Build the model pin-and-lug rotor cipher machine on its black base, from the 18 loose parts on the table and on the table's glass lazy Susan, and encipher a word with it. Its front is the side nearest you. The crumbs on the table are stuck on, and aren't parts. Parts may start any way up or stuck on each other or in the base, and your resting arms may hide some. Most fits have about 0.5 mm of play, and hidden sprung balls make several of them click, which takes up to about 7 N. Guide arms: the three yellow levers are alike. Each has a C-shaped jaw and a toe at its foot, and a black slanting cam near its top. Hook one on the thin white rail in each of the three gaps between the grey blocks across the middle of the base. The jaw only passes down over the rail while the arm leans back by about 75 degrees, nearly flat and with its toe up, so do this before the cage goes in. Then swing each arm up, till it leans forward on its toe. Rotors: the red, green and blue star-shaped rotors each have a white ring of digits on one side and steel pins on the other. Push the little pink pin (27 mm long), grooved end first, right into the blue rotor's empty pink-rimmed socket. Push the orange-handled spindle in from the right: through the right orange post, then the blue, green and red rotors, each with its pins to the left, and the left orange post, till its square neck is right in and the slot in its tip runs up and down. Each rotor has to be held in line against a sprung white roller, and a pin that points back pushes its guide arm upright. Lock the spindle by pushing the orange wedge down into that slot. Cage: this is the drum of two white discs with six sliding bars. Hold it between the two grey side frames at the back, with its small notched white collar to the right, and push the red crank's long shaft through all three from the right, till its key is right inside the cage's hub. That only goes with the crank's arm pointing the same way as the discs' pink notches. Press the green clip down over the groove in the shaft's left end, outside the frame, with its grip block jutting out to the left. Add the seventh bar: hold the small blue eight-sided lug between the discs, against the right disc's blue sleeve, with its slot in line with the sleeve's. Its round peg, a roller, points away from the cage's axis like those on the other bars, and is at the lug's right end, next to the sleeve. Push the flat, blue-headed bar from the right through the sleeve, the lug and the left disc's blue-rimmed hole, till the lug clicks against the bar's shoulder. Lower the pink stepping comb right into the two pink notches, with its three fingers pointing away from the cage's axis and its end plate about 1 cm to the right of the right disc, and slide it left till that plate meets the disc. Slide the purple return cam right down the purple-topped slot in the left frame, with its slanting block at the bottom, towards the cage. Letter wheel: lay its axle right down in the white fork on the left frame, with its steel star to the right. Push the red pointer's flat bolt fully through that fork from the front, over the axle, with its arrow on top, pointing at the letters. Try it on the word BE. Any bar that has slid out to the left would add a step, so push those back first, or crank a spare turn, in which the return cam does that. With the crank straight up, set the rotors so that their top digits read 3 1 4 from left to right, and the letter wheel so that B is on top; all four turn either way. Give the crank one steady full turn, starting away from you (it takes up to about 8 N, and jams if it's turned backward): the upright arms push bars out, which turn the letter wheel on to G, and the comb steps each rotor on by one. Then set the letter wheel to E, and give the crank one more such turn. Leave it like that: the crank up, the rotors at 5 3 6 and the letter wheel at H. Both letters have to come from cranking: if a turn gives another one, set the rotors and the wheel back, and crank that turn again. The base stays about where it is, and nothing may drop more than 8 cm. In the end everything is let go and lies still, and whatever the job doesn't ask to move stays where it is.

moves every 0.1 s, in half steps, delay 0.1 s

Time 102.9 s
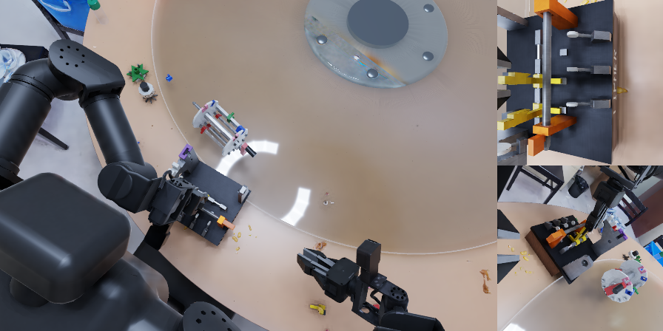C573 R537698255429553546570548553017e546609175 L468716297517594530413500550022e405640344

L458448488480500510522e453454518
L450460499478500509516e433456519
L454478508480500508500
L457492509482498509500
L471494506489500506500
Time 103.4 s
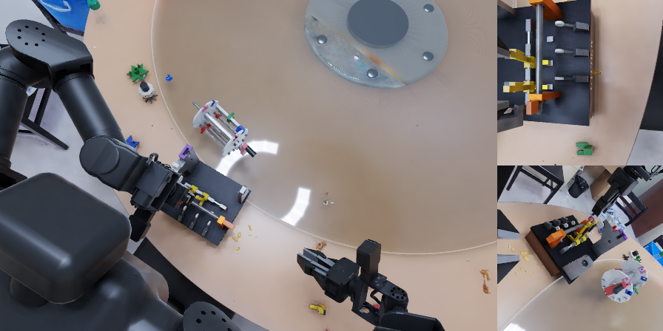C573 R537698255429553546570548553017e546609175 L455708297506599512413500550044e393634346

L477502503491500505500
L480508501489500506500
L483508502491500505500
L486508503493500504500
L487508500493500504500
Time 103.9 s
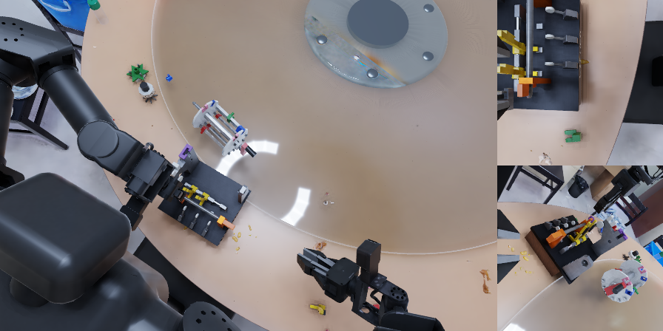C573 R537698255429553546570548553017e546609175 L451710297502600505413499550044e385633347

L488508499493500504500
L488506499493500504500
L488506502495500503500
L491506500496500500500
L495504498
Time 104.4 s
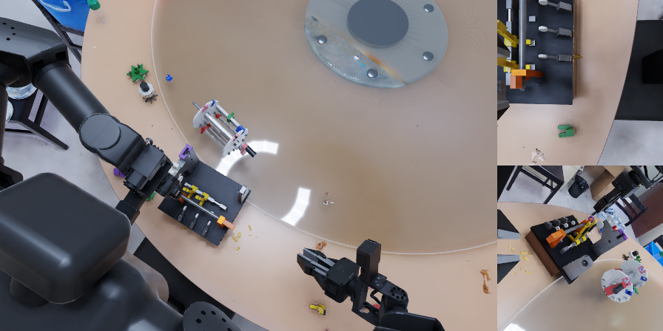C573 R537698255429553546570548553017e546609175 L448711298500600501414500550044e382633347

hold
hold
hold
hold
L499522498497500499489
L497538499498500496489
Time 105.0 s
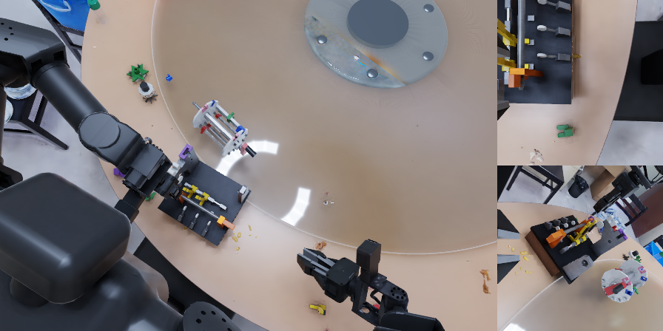C573 R537698255429553546570548553017e546609175 L448712298501600500414501550042e381634346

L494540501498500496492
L495530498
L497524499
L499522498
L499518498
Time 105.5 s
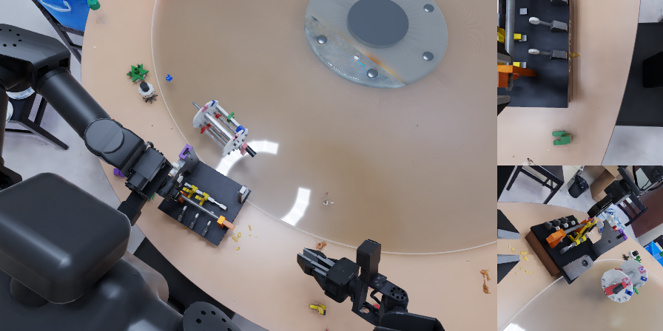C573 R537698255429553546570548553017e546609175 L448720298503600499414503550034e380637346

L500514500
L502512499
L502512499
L502512499
L500512500
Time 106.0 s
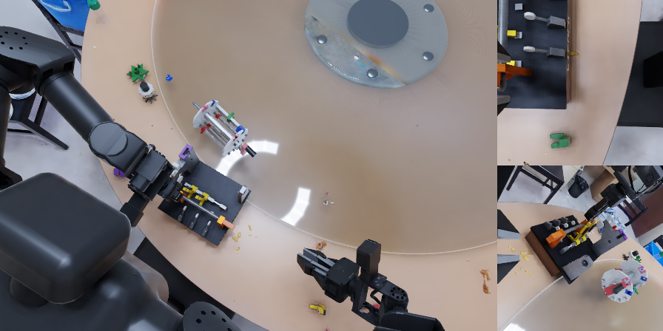C573 R537698255429553546570548553017e546609175 L448723298503600499414503550034e381639346

L499506498500500500466
L501502497500500500466
L502500499500500500479
L500500500500502500484
L500500500500502500484
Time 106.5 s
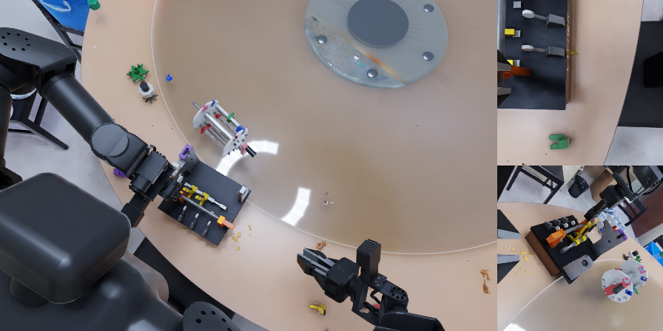C573 R537698255429553546570548553017e546609175 L448724298503600499414503551017e381639346

L502500499500500500484
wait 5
L502498499
L502496499
L502494499
L502492499
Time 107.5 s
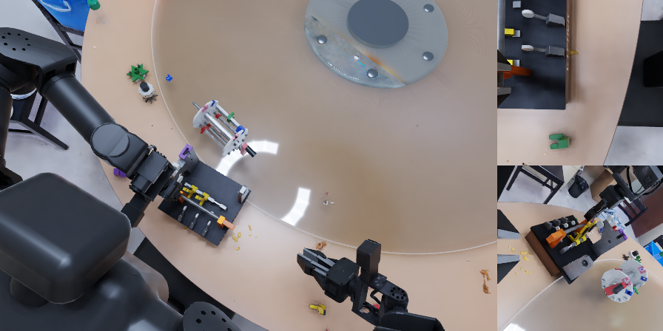C573 R537698255429553546570548553017e546609175 L448724298502600499414503550017e381639346

L502490499
L502492499
L503494501
L503496501
L502496499
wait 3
L500496500
L500494500
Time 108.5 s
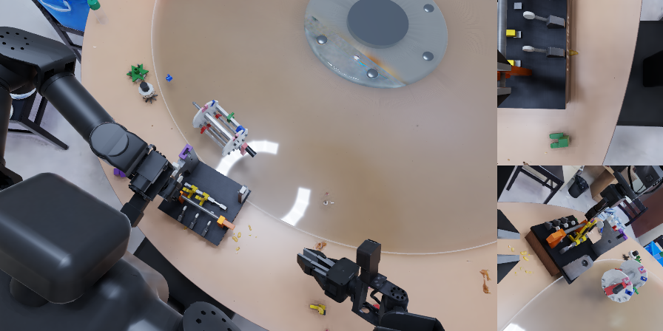C573 R537698255429553546570548553017e546609175 L448722298502600499414503550017e381638346

L500492500
L500490500
L498490501
L498488501
L498486501
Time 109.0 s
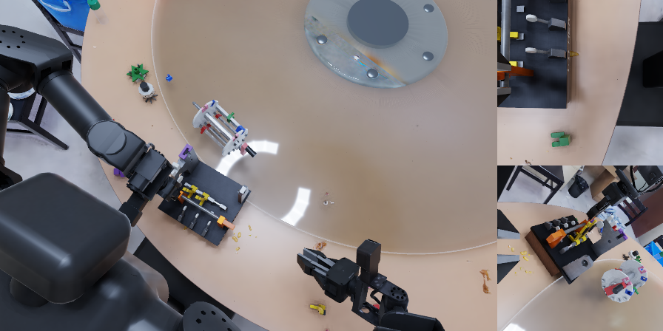C573 R537698255429553546570548553017e546609175 L448720298503600499414503551017e380637346

L498482501
L496472502
L496464502
L496478502
L496496505
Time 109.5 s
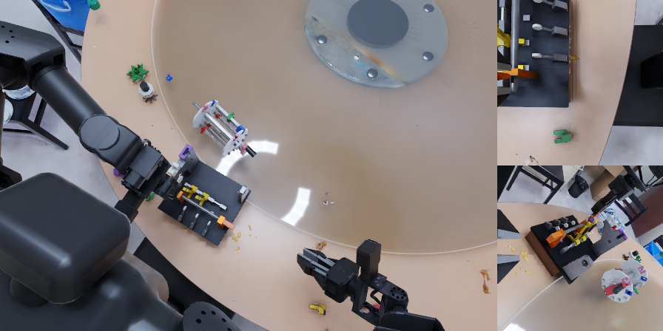C573 R537698255429553546570548553017e546609175 L448713297504600499414504551017e379635346

L493504504
L493504504
L493504504
L495504503
L496502502
hold
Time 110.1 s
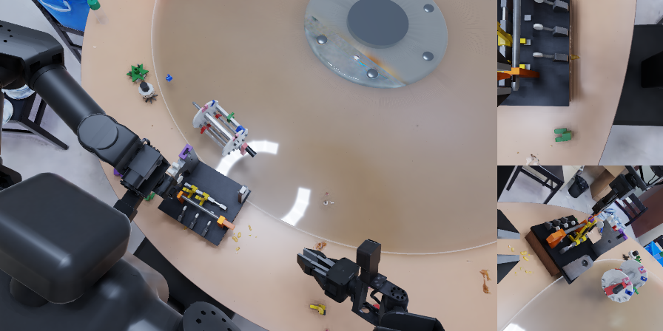C573 R537698255429553546570548553017e546609175 L447714298503600499414503551017e374633345

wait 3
L481474516494492501490
L465448532487486500490
L464446548481478494490
L463460551477472494490
L478480536487480496490
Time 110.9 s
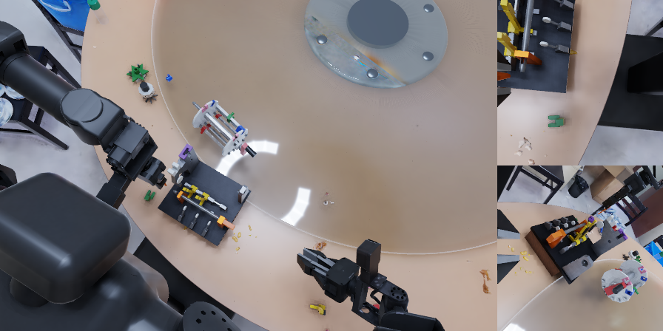C573 R537698255429553546570548553017e546609175 L439705304504599485408509537017e361630342

L479486538487482496490
L468486543478476496490
L467492562476468497490
L469496561475470495490
L470506560473470496490
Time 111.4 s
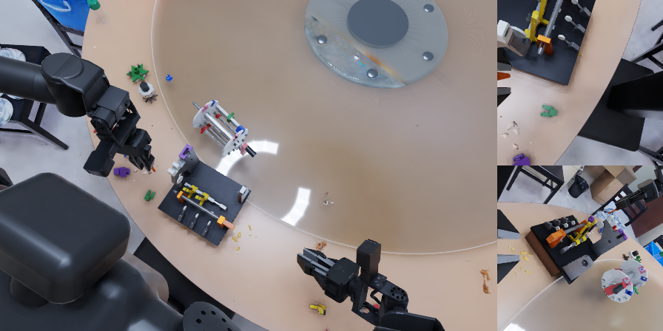C573 R537698255429553546570548553017e546609175 L431703315511594468403517515017e345630334

L470514560474468498490
L473522557474470498490
L477526555474470498490
L480534553472470499490
L484540551472470499490
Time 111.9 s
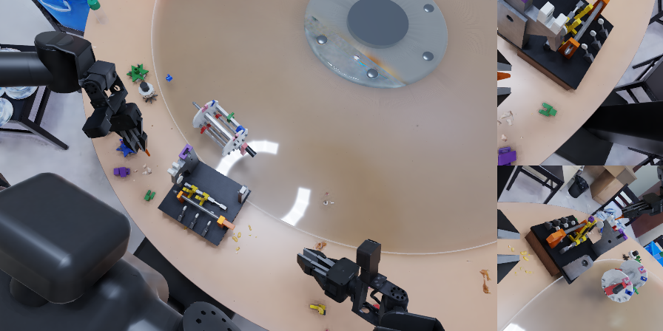C573 R537698255429553546570548553017e546609175 L425709330526582449404519481017e341633331

L488546547474470498490
L492550545474470498490
L496556540472472499490e539522523
L501560536472472499490e545530526
L504564529473472500490
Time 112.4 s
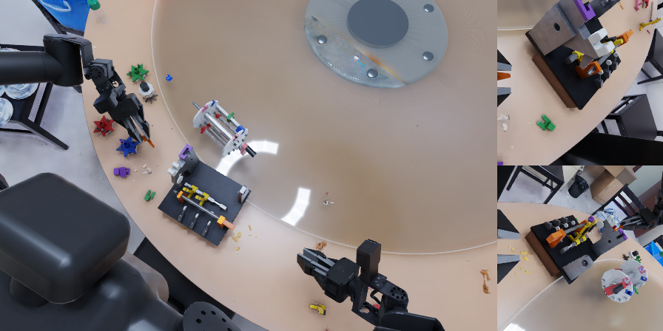C573 R537698255429553546570548553017e546609175 L425719340542568440412515455017e348639334

L507568523473472500490
L515572515473472500490
L519574510473472500490
L510548502484484499490
L512542496491492500490
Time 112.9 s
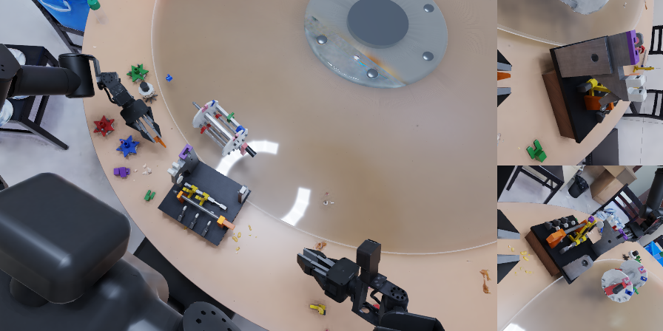C573 R537698255429553546570548553017e546609175 L428734344556554437424503435017e359652337

L521538501493490499490
L521540493491492500490
L516534496493492499490
L512522496495496498490
L505518497
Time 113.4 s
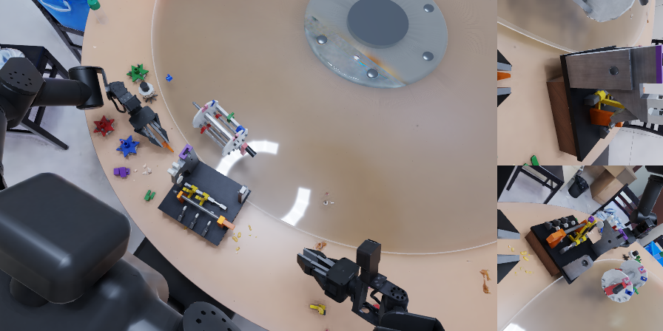C573 R537698255429553546570548553017e546609175 L432743344561550438429499430017e365661335

L503518501
L502518499
L500514500
L502508499
L503508501
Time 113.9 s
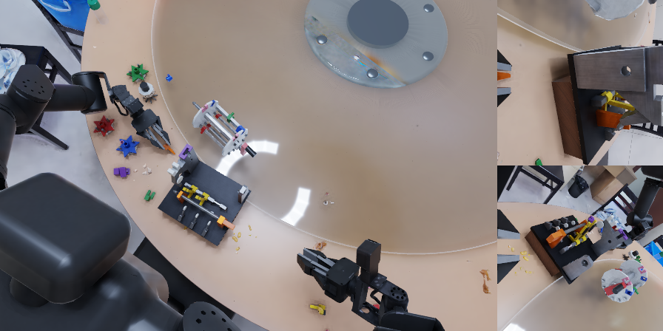C573 R537698255429553546570548553017e546609175 L432746344560550438429499430017e368665334

L503510501
L502508499
L502506499
L503504501
hold
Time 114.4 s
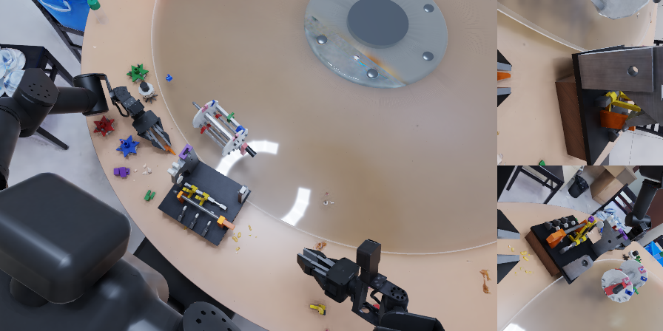C573 R537698255429553546570548553017e546609175 L432748344561550438429499430017e370667333

hold
hold
hold
L500500500501500502516
L500500500501500502516
L500500500500500500514
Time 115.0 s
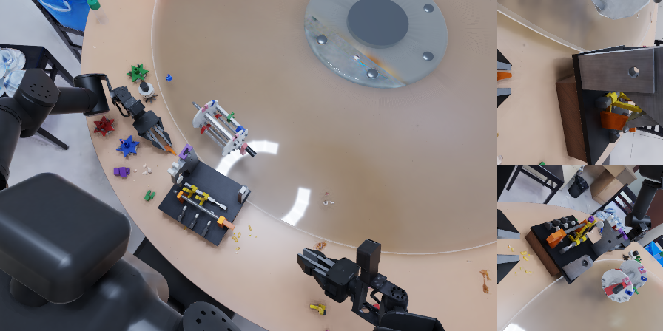C573 R537698255429553546570548553017e546609175 L432748344560550438429499430028e370667333

hold
hold
hold
hold
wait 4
R506496490494494485527 L489492510
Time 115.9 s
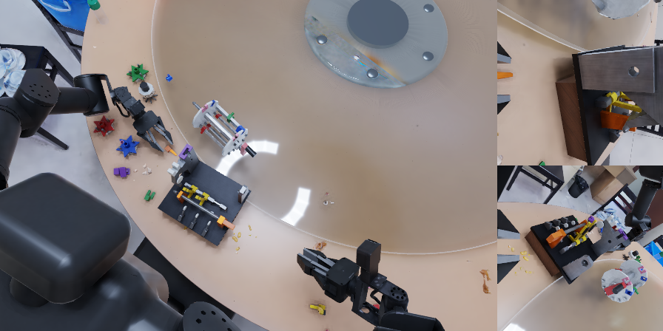C573 R537698255429553546570548553017e546608175 L432748344560550438429499430032e370667333

R511492483490488472527 L479484520
R513490482488484468519 L474480527
R508494485486484469505 L476480528
R506498486486484469500 L488488515
R505498484488484468500 L497496506
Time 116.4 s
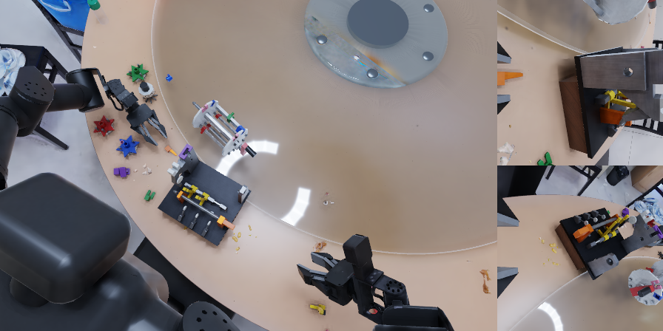C573 R539697250442575530574535557043e543601174 L427744349561550438429499430032e368666333

R504502482488484468500
R503504480485484467500
R501508479485484467500
R499510480488484468500
R498512479486484469500
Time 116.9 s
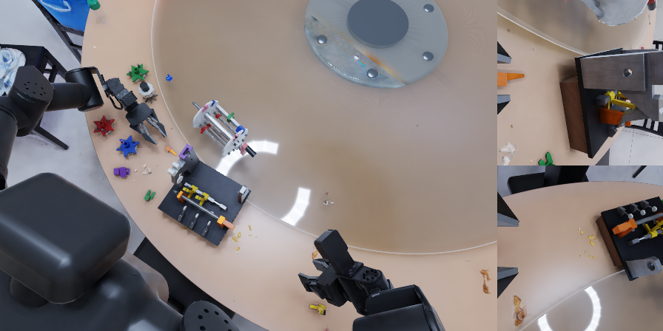C573 R541699245464592513574519564043e541594176 L427744349561550438429499430032e368665333

R498514479486484469500
R498516479486482469500
R498518479486482469500
R496518479486484469500
R493520479486484469500
